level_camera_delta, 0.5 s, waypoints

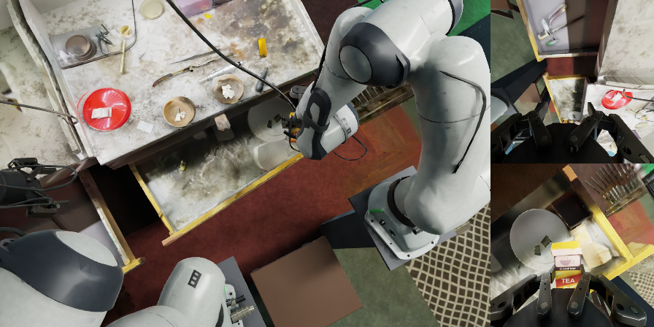R 189 1165 434, -4 100 5, 100 5 -8, 54. L -467 854 164, 36 91 19, -47 0 88, 88. Camera 1021, 0 97 25, 100 0 0

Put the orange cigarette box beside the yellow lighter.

R567386527498473496499 L500500500500500500499
